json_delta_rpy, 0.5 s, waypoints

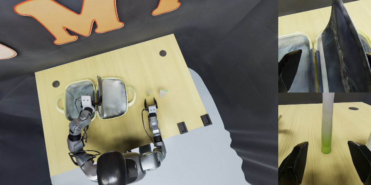R 337 -253 63, 98 -12 -15, -12 -99 -1, 57. L 421 91 231, 79 -27 -55, -31 -95 1, 82. Camera 193 -139 1057, 21 -5 -98, -26 -97 0

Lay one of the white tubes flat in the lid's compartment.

{"right": {"position": {"x": 28.8, "y": -2.9, "z": -5.7}, "rotation": {"roll": -0.6, "pitch": -3.0, "yaw": -2.2}, "grip": 0.63}, "left": {"position": {"x": 0.9, "y": 8.3, "z": 1.0}, "rotation": {"roll": -0.2, "pitch": 0.0, "yaw": -0.3}}}
